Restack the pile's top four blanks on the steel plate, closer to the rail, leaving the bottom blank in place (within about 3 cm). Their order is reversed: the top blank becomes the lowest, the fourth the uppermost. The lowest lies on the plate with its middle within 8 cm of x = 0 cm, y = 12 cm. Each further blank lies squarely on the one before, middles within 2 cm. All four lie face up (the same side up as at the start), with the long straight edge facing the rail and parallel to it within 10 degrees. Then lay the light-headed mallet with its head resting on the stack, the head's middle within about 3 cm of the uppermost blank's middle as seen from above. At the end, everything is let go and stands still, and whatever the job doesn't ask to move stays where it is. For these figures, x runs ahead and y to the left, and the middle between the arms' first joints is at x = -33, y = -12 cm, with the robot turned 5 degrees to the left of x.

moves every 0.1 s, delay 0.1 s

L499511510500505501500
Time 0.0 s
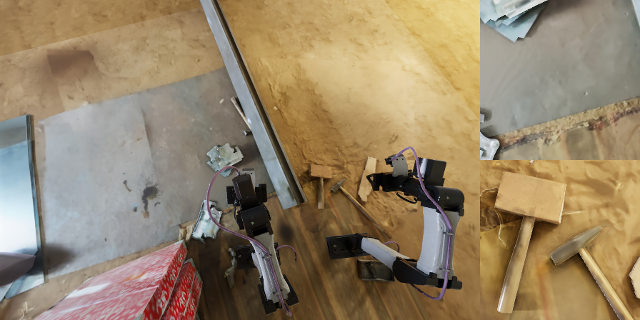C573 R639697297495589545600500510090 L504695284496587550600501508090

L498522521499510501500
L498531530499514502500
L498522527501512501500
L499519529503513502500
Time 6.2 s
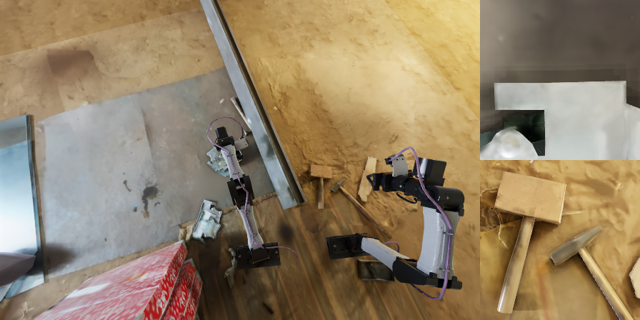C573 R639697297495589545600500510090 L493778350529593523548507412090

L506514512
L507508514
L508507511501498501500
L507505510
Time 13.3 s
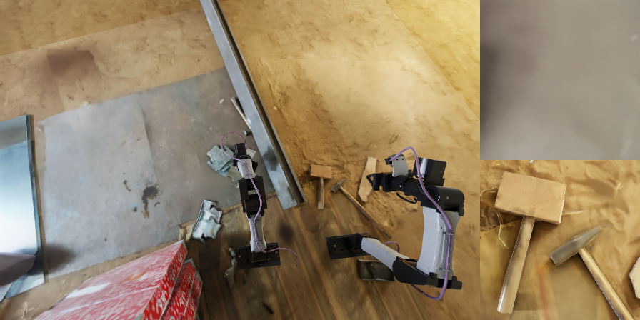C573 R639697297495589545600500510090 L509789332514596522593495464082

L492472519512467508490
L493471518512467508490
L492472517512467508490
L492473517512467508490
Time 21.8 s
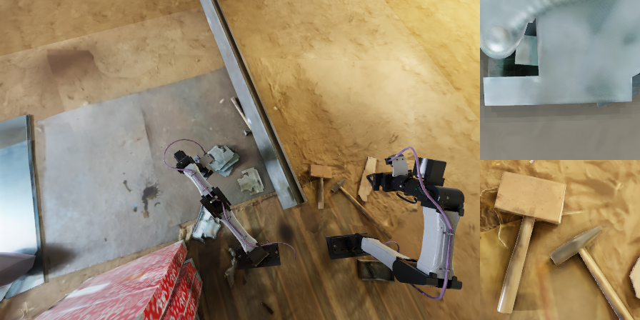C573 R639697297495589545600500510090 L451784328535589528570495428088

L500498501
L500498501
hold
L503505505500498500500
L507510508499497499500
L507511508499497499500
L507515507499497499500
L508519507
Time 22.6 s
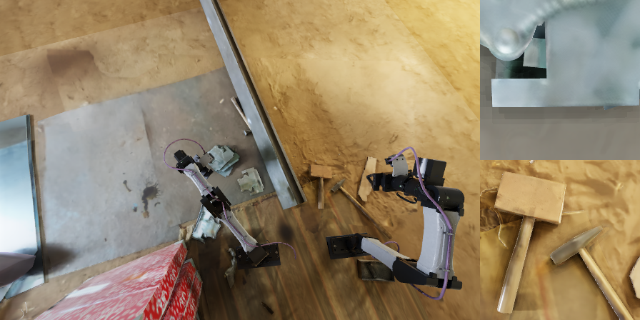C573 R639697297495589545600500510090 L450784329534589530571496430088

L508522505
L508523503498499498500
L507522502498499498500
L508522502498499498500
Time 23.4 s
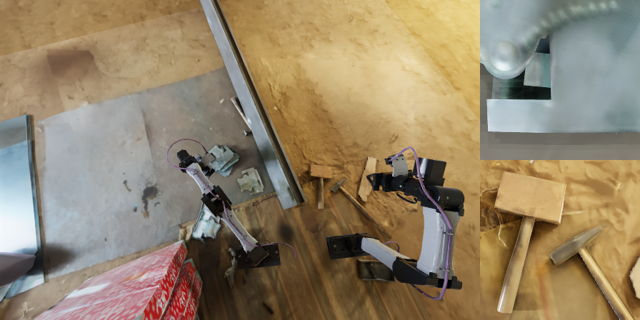C573 R639697297495589545600500510090 L452789331534589530571496430088

L505512501
L505512501
L506511500
L506511500
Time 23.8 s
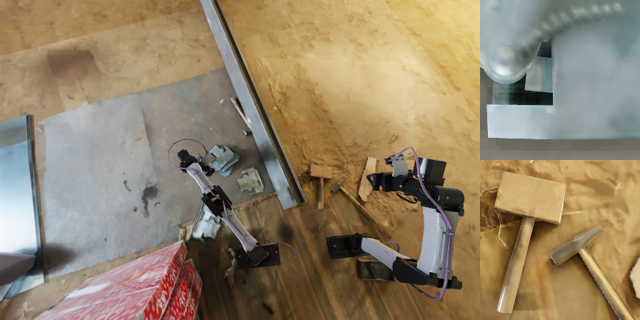C573 R639697297495589545600500510090 L452790331534589530571497430088

L506511499
L505509499
L503506499
L500502500
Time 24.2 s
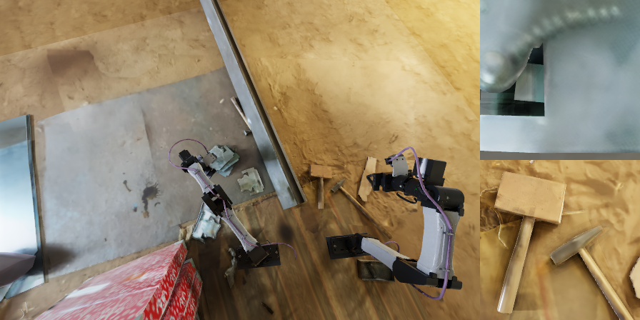C573 R639697297495589545600500510090 L454793331534589529572495431088

hold
hold
L499497501
L498495501
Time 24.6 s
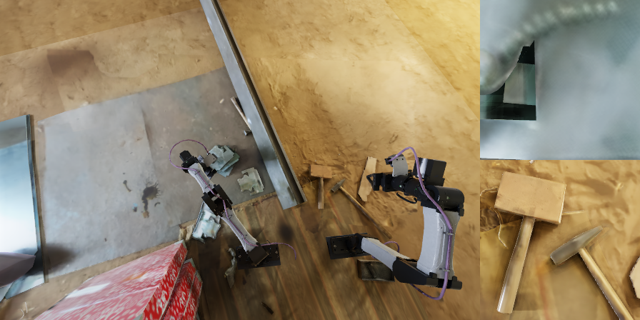C573 R639697297495589545600500510090 L454794331535589528572494431088

L498495501
L498495501
L498495501
L499495501
L499496501
L499497500
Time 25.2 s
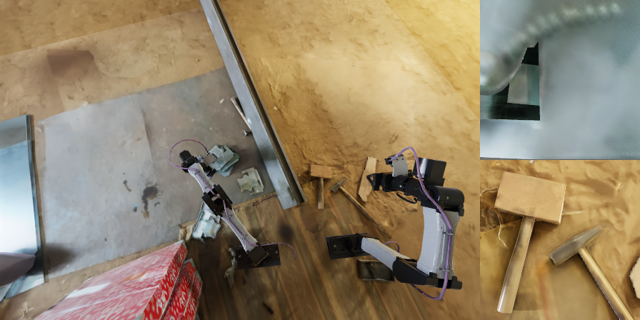C573 R639697297495589545600500510090 L454794331535589529572494431088

L500499501
L502503502
L503505503
L504507504
L505509505
L505511506
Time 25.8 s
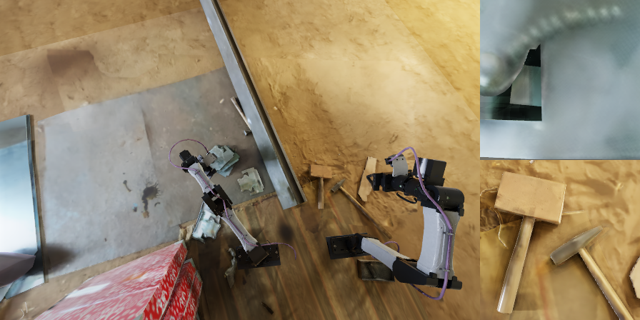C573 R639697297495589545600500510090 L454793332535589529572495431088

L505511504
L503511503
L503511501
L502511500
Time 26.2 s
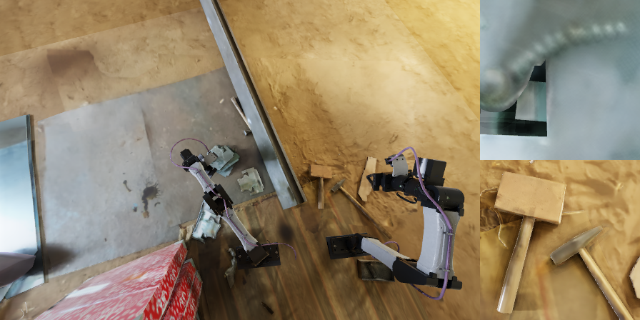C573 R639697297495589545600500510090 L455793333534589530572496430088

L502511500
L503511500
L502509500499500500479
L502506500499500500479
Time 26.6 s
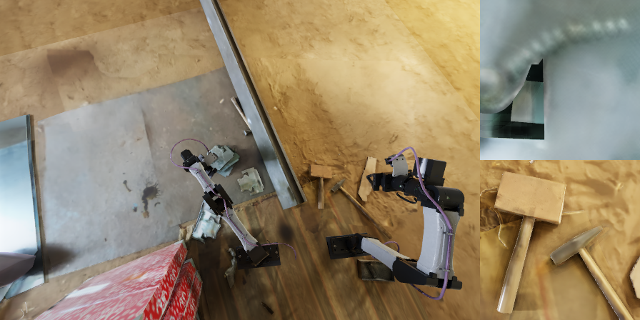C573 R639697297495589545600500510090 L455795333535589529572495431084

L501503500500500500488
hold
hold
hold
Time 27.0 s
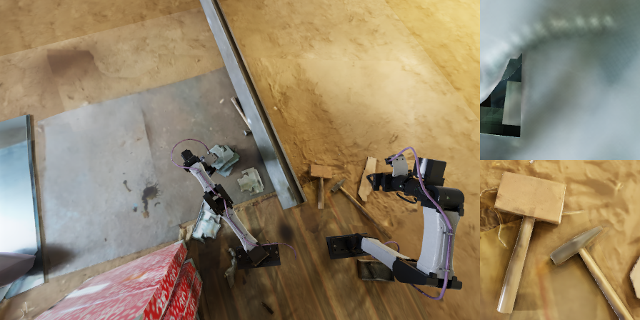C573 R639697297495589545600500510090 L455796333535589529572494431068

hold
hold
hold
L500498499
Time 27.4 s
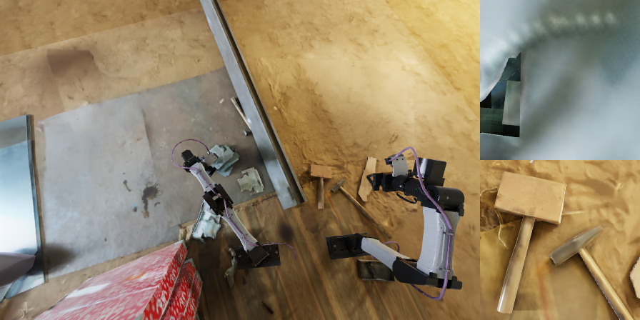C573 R639697297495589545600500510090 L455797333535589529572495431068

L500497499
L500497499
L500497499
L500497499
L500497499
L500497499
L500498499
L500498500
L500498500
L500497500
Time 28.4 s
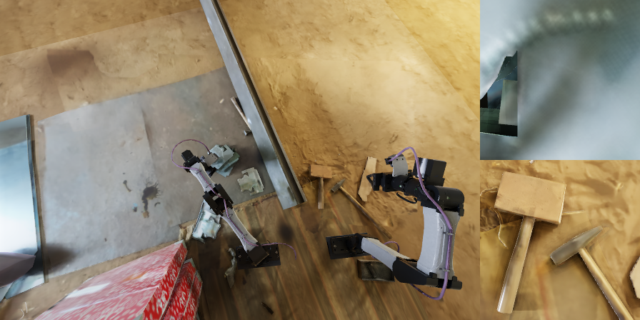C573 R639697297495589545600500510090 L455797333535589529572494431068

L499497501
L499498501
L499495500500500500521
L497494500500500501521
L497494501501500501512
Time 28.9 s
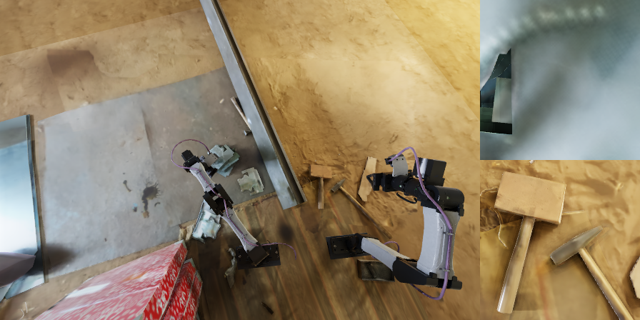C573 R639697297495589545600500510090 L456797332536589528572493431083

L496495503
L492488500
L489479497
L487471495
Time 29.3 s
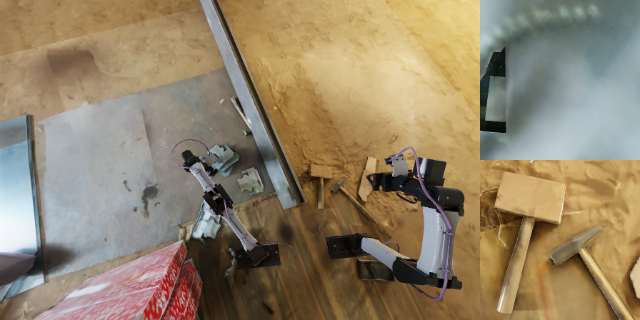C573 R639697297495589545600500510090 L456796331536589527572492431088

L485464494502500502500
L484468496503501503500
L486475500504501504500
L490484501504501503500
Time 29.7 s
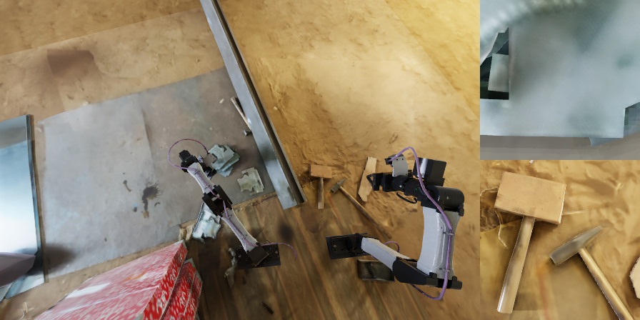C573 R639697297495589545600500510090 L455791329537589526572490431088

L493489502503501503500
L494492502503501502500
L494493502503501502500
L494493502502501502500
